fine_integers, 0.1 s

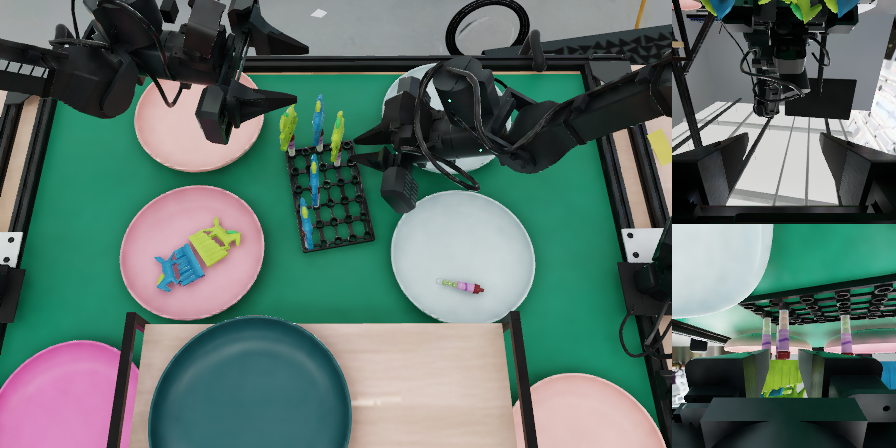R 188 -54 60, 17 85 -49, -98 19 -1, 24. L 194 31 223, -18 -98 0, 98 -18 0, 67. Camera -220 -14 749, 39 -1 -92, -1 -100 0
18763,-5368,6014,-14027,16878,8084,2421,19361,3077,22260,13369,11198,-13402,6716

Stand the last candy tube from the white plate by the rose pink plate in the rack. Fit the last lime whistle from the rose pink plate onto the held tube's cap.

18562,-6511,6806,-14046,16836,8071,2444,19369,3069,22252,13373,11193,-13395,6842
